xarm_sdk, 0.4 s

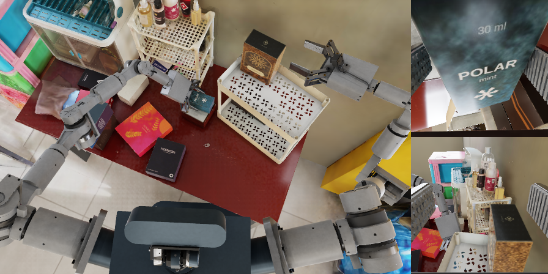R 485 -284 555, 51 85 -13, 86 -51 3, 74. L 553 3 94, 4 -55 -84, 90 -33 27, 71. Camera -40 -48 1334, 33 1 -94, 4 -100 0
right.set_servo_cartesian([484.7, -284.4, 554.6, 168.9, -82.1, 70.4])
right.set_gripper_position(783)
left.set_servo_cartesian([552.8, 3.2, 94.3, 162.4, 28.6, 61.1])
left.set_gripper_position(753)

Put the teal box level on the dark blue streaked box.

right.set_servo_cartesian([486.4, -284.5, 551.0, 170.2, -81.9, 69.3])
right.set_gripper_position(802)
left.set_servo_cartesian([554.7, 1.7, 96.6, 162.1, 28.9, 61.2])
left.set_gripper_position(154)
